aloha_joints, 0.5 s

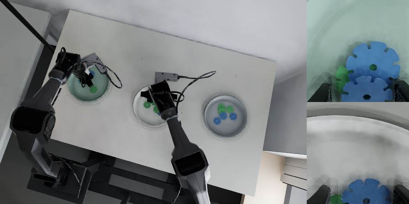R joints 36 139 -115 2 68 24, 392 6 18, 2 5 -100, 21 -98 -5, 44. L joints 3 117 -80 -2 52 44, 399 337 18, 3 7 -100, -61 -79 -8, 43. Camera 224 -37 986, 15 6 -99, 29 -96 -1
[0.059, 2.046, -1.399, -0.041, 0.908, 0.764, 0.46, 0.626, 2.433, -2.006, 0.029, 1.187, 0.418, 0.47]

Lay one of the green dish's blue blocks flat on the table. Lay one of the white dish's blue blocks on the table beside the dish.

[0.058, 2.046, -1.395, -0.041, 0.903, 0.765, 0.27, 0.621, 2.440, -2.017, 0.031, 1.197, 0.415, 0.26]
